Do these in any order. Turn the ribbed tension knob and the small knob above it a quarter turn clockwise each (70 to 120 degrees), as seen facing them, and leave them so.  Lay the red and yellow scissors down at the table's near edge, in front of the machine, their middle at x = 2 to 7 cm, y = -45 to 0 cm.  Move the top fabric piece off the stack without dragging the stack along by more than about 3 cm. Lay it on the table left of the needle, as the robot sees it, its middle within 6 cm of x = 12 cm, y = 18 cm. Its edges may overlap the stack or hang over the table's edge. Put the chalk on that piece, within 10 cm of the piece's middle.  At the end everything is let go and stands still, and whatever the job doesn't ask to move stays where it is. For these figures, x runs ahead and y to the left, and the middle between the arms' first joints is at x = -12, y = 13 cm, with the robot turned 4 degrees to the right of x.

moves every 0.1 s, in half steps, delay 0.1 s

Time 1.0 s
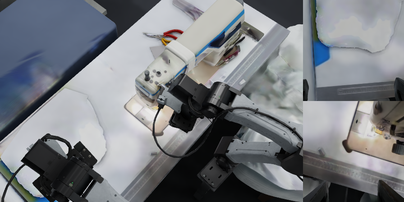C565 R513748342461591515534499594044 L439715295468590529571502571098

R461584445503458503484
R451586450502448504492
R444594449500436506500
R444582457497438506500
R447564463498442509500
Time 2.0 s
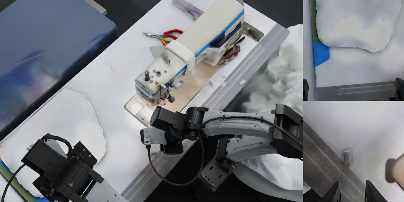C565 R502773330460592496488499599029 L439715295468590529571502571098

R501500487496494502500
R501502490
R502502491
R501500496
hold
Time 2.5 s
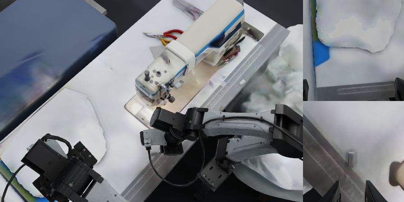C565 R502773328460591494485500599029 L439715295468590529571502571098

hold
hold
R490520499500504500500
R479542497500508500500
R471560496501510499500
R466564499501514499500
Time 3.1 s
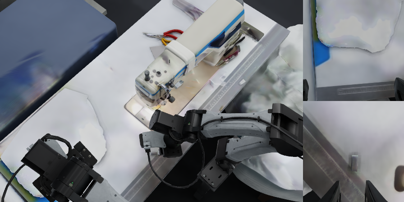C565 R501777327461592492484501599029 L439715295468590529571502571098

R466544507503516503500
R469528513505514507500
R479516514505512507500
R489518512504508504500
R499520510503508500500
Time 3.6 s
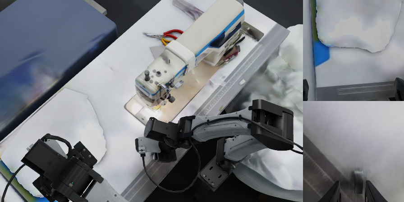C565 R498784326459591493488502599029 L439715295468590529571502571098

R506522508504506498500
R506518508503506497500
R508516510504506496500
R512516508503506494495
R512516508504506493495
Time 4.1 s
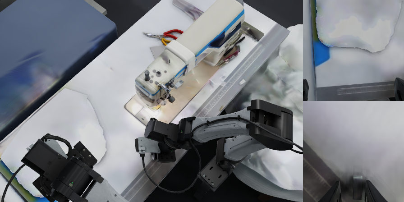C565 R497785326457590494488501599027 L439715295468590529571502571098

R512516508502506491494
R513516506502506491494
R513516506502506491494
R514516505502506491494
R514516505502504491494
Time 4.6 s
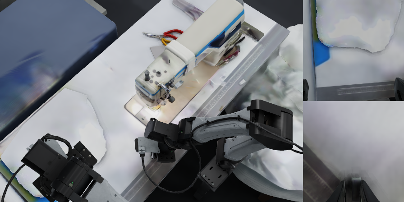C565 R496785326456590494488501599017 L439715295468590529571502571098

R516516506502504491494
R516516506502504491495
R515516508502504491495
R515516508502504491495
R516516509502504491495
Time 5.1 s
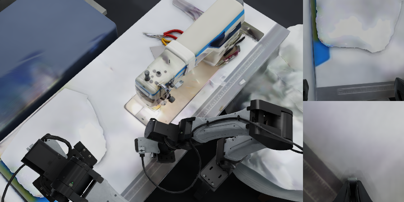C565 R496785326456590494488501599009 L439715295468590529571502571098

R516514506502504491495
R516516506502504491495
R512502508502504491507
R509488508502504491500
R516468509502504491500
R520446510504504493500
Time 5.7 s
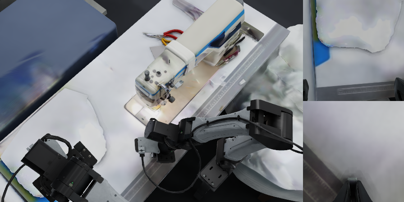C565 R497785326457590494489501599009 L439715295468590529571502571098

R527424509
R523404505
R510422504499500507500
R504450501
R500472500
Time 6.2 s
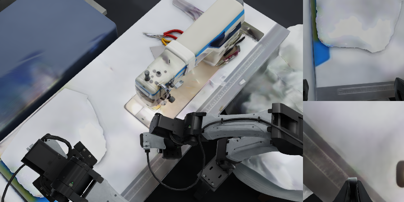C565 R503776327461592497492500600009 L439715295468590529571502571098

R493474499499496504500
R484472499500496508500
R480470501499496510500
R479472502501496511500
R486480501500498508500
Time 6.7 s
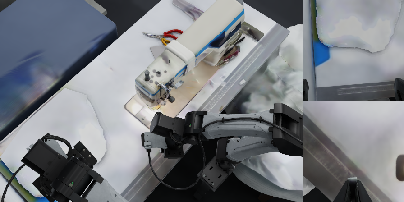C565 R504775328463593497491500600009 L439715295468590529571502571098

R493488496497498506500
R496494496
R496496496
hold
hold
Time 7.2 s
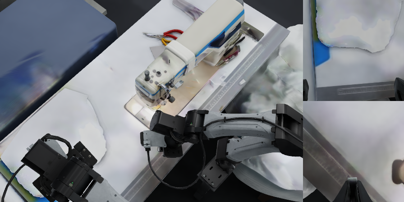C565 R502773327460591496490500599009 L439715295468590529571502571098

hold
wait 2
R506478508 L508524510493514510493
R511454515 L518550519488528522493
R521420530 L531582534479548538485
R534402537 L529588543478560553488
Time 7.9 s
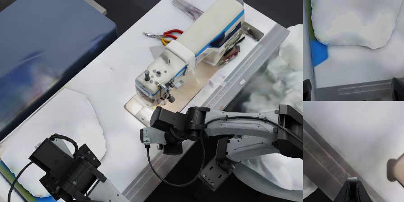C565 R502766330458591497492500600009 L444725297469591527579509561086

R547412543500494494500 L521592551479568565482
R557428541498488490500 L511590556479570570488
R555460529495486487500 L506588562481572574483
R546476512495484487500 L504586566482572576488
R529498494494484489500 L506582571482572576482
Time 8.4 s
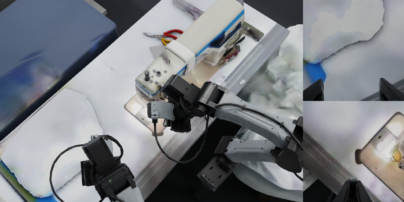C565 R508748343456590500495497600009 L454751304455584529589544511058

R518506486492486490500 L509580573484572574488
R511510488494490492500 L508570575486570571484
R505508491496494496500 L509566573489566568490
R503506494 L503544568496554558490
R503506494 L500522562502542548495
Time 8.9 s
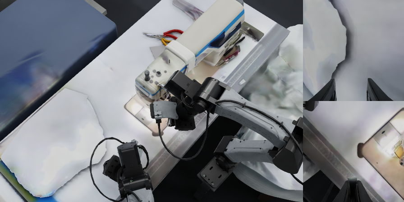C565 R510748341459591496488499599009 L460774313445573540562568460034

R504506496 L491490551510526534500
R503506497 L490476540512514522500
R503504497 L490472529512506514500
R501504499 L494482516508502510500
R501504499 L496488510506500505500
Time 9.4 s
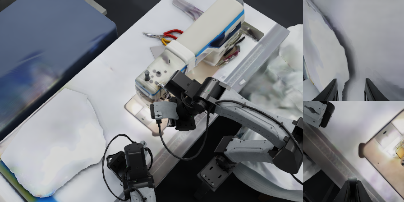C565 R510748341459591495488500599009 L459774319441565548548576456032

R501504499 L498490509504500504500
R501504499 L497494506
L497496503
L499498501
hold
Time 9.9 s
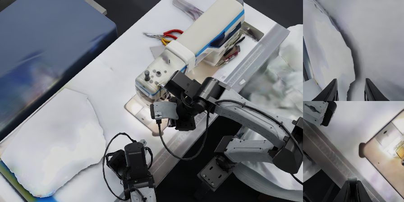C565 R510748341459591495488500599009 L459772320440563549546578458032

hold
hold
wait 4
L488514510
L477526522500496500500
L472532531
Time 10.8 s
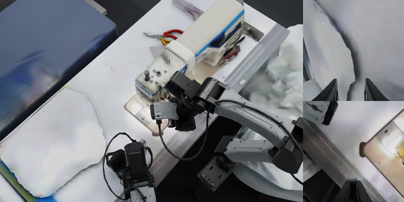C565 R510749341460591495488500599009 L458774320440563548547577457032

L469524540506496500500
L472504542510498501500
L478494542513500501500
L480496533508502500500
L479496532507504498500
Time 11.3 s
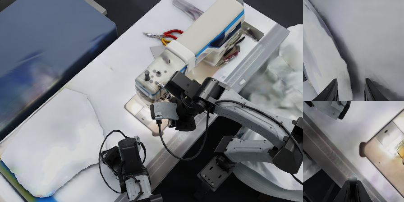C565 R510749341460591495488500599009 L453780325437563545547577458032

L476498532
L476498532
L486496525
L495498517
L502498513500504497468
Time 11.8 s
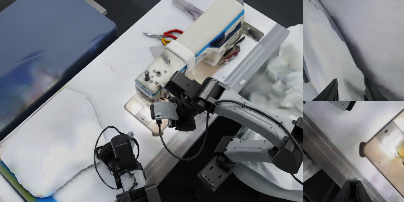C565 R510749341460591495488500599009 L448780328437562546547578459031

L502496513503504497468
L501496511503504497488
L501496511503504497491
L499496510501502499491
L499496507501502499491
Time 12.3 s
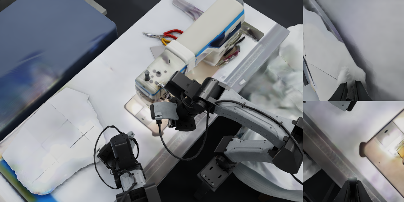C565 R510749341460591495488500599009 L449779329438563547547578459010

L503486500503500497491
L507476493505500494491
L515456487512500490491
L520440484518498486491
L534446474520498481491
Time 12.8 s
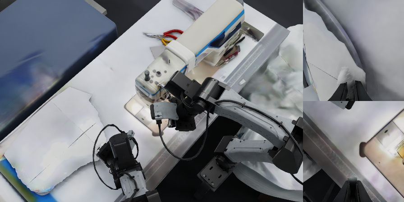C565 R510749341460591495488500599009 L450775329440562550548578461010

L548466462519496477491
L552488458514496475491
L553508454509496476491
L545518463503498479491
L537518469502498483491
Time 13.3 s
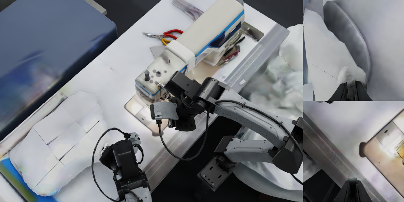C565 R510749341460591495488500599009 L457765324446560559557578473010

L523518478501498487491
L516518482500498492491
L511518485498498493491
L508516488
L508514488
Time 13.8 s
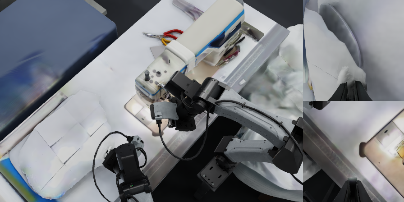C565 R510749341460591495488500599009 L458766323448561560560576473010

L507512490
L505510491
L504504496
hold
hold
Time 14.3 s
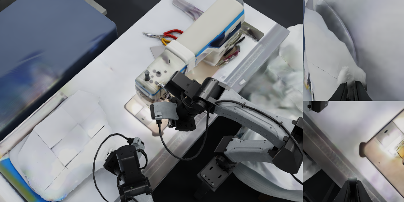C565 R510749341460591495488500599009 L459767322449563559561574474010

hold
hold
hold
hold
hold
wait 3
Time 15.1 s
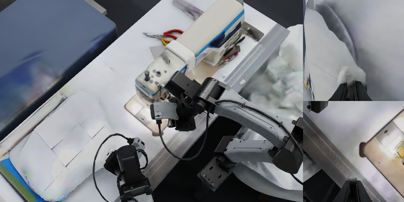C565 R510749341460591495488500599009 L459767321449563559562574474010

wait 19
L528500490
L554502482499502499491
L586502468496500496491
L594506456494492495491
L594512445491488495491
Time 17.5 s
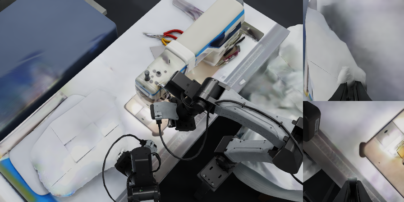C565 R510749341460591495488500599009 L475767321456563564559574468010

L582512440490482496491
L575502441491476498491
L574490449497474497491
L573488453500472497491
L569490452501472499491
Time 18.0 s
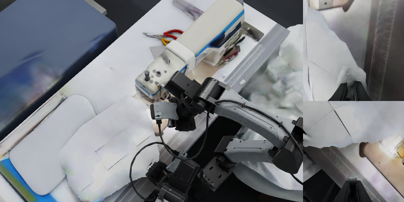C565 R510749341460591495488500599009 L499770311462570560559568457010

L544502461494474503491
L524512473489476503491
L501528484476478505491
L499542486466486504491
L502544489462492503491
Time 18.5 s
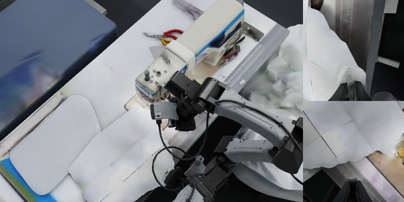C565 R510749341460591495488500599009 L508774306457575550561565455010

L504544490463496502491
L505526494475500501519
L503512497486500501519
L501500501493500502515
L497496503
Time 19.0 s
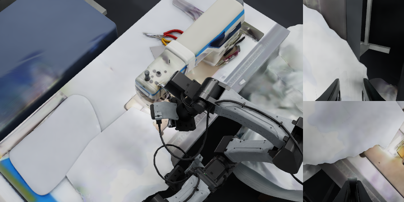C565 R510749341460591495488500599009 L509781304457583536562556446027

L497496503
L494496503
L494496500
L493498499
L493498496
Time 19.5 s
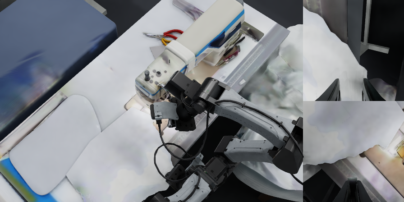C565 R510749341460591495488500599009 L509780305456583535562556446027

L494500497
hold
hold
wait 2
L511488488
L520476475
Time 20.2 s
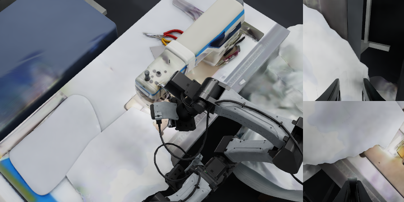C565 R510749341460591495488500599009 L508780304455582534562556445027

L509444470504498490505
L489420468506496481505
L456388465510492468510
L435372462508492464508
L402392451511472467500
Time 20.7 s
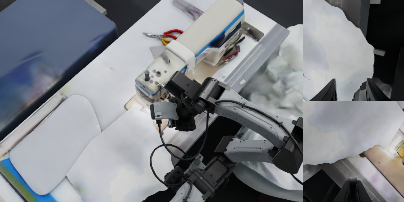C565 R510749341460591495488500599009 L506763301467585541572551452039

L378420440510454471500
R477514487 L378456438505448477500
R452528472 L393470445503450479500
R416550453499504499500 L420476460505464480500
R390564445499510499500 L437476475509474478500
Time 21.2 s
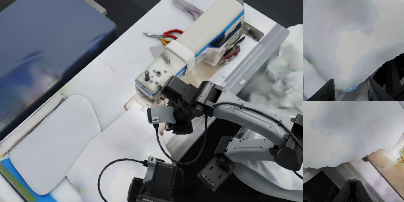C565 R507751337460591494485500599009 L482751290465587535591541490039

R380572450501516501500 L448474485513482480500
R379572457503520506500 L450472495518486481500
R395570472503520508500 L443466503523486481500
R408570479503518511500 L431462507527484482500
R430574485503514511500 L430462514529486486500
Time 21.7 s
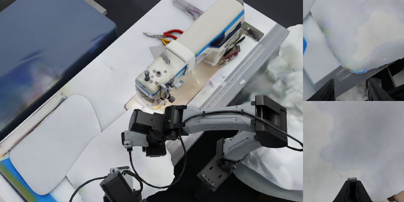C565 R488767325464593493487502599009 L467748279466591525593529524039

R440578486502508510500 L434464521528492490500
R453564492503506508500 L462470530525504499500
R460550496503504508500 L479474532520510505500
R470532497503502508500 L491480530517512508500
R479524500502502507500 L493482526515510508500
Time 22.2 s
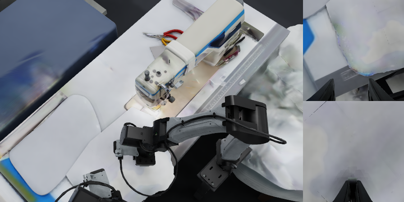C565 R481781322462592495491502600009 L459745278471592528591518537039

R487518499 L493482523513508509500
R493514499 L493482523513508509500
R494510500 L491484519510506509500
R496510499 L494488513507504507500
R499512499 L496494507
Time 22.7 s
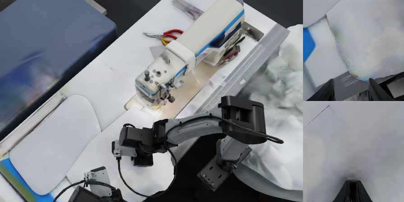C565 R479782322459591495492501600009 L458743280469589533592519535039

R499512499 L499498504
R501510499
R501506499
hold
hold
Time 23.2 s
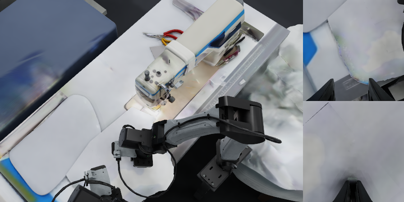C565 R479783322460592496492501600009 L457743281468588535592519534039

hold
R500500500500500500520
R500500500500500500520
R500500500500500500512
hold
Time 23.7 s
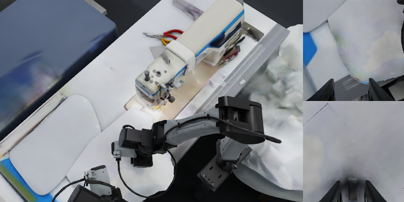C565 R479783322460592496492501600028 L457743281468588535592520534039

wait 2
R504472501
R508444500
R526412513514504505500
R532378527529510516500
R563380552545520525500
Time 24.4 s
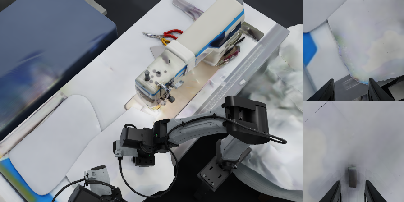C565 R482775323458591501493496600028 L457743281468588535592520534039

R593398577556528527500
R618428599561536526508
R630448610563540523508
R624450619566544525506
R619446625572546528500
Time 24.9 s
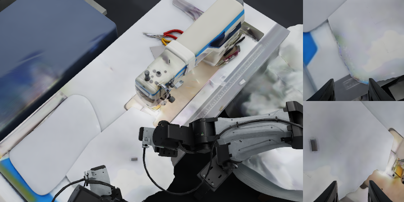C565 R501759338443573538515464592036 L457743281468588534592520534039

R606446627574548529500
R596448626573548526500
R573452604563540520500
R550452578552530517500
R523456546536516511500
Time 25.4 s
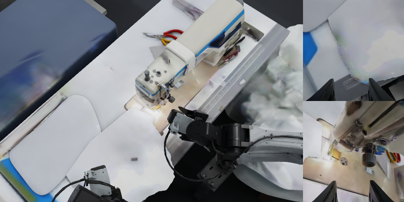C565 R519753359448541575544438565037 L457743281468588534592520534039

R508460527522508509500
R501468514513504506500
R500474508509504505500
R502478507507504507500
R503480508506504505500
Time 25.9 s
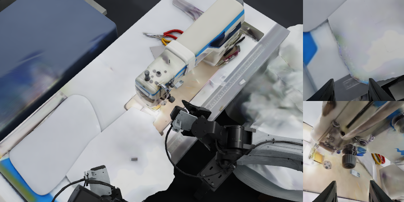C565 R520750361450535579547434559037 L457743281468588534592520534039

R502482507505504507500
R500486503503502506500
R501490501
R500494500
R500496500
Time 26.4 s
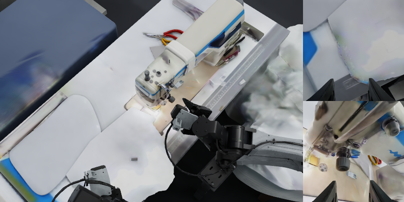C565 R520748362450532580549434557037 L457743281468589534592520534039

hold
hold
R492510506501498501500
R486520512503496503500
R478532515503494503500
R472538513500488503500
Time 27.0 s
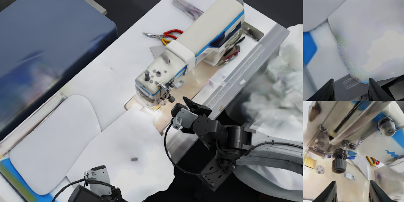C565 R520750364452530582551433554037 L457743281468589534592520534039

R466528510502486504500
R465522509502486504500
R465516506500486503500
R469512507500488503500
R473510508499490504500
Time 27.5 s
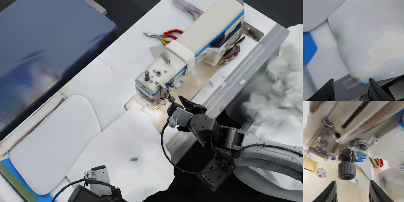C565 R517754368450529581550433555037 L457743281468589534592520534039

R476510508499490504500
R476512508500490503500
R478512507499490501500
R482512502499490501500
R484508496499492501500
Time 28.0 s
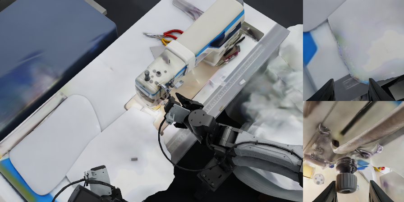C565 R514755371449529581550433555037 L457743281468589534592520534039

R487506494499492501473
R490512493497492500473
R499506499500498500485
R499504499501498501489
R499504499500498503489
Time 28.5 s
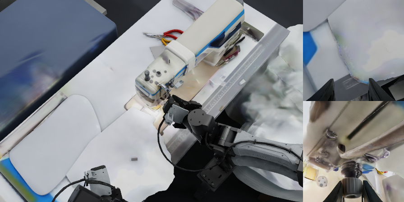C565 R513755370447529579549434557022 L457743281468589534592520534039

R499504499500498503489
R499504499485498513490
R497506497470498527490
R497506497448498545490
R496506496432500557490
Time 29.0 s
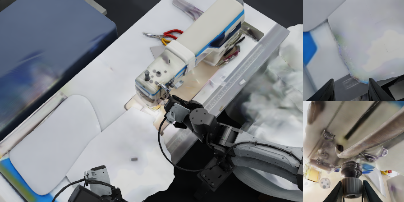C565 R513755370442529576555445563022 L457743281468589534592520534039

R494506495420500567490
R494504495414500570490
R494504495413498572490
R493504493411498571490
R493502493413498569490
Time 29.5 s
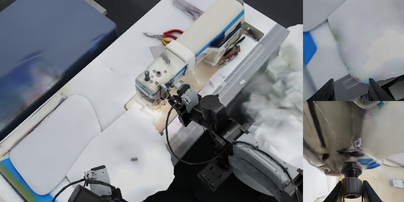C565 R512756369426534558565512575022 L457743281468589534592520534039

R494500495415498569490
R494500495422498564490
R494500495429500560490
R496498496443500548490
R497498497452500540490
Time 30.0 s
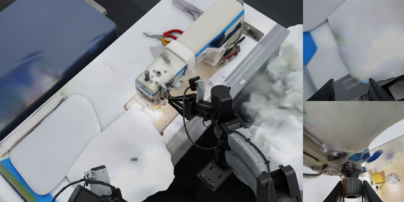C565 R512756369413525542547568557022 L457743281468589534592520534039

R497500497469500525490
R497500497481502515490
R499500499489502506490
R499500499492502503490
R500504500493500502490
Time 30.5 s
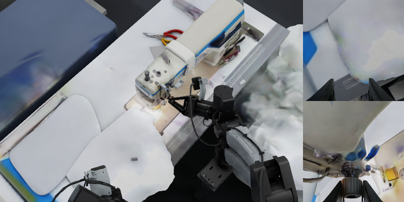C565 R512756368411521540540578548022 L457743281469589534592520534039

R499504499493500502490
R499502499494500500490
hold
R500500500497500500514
R500502500497500500513
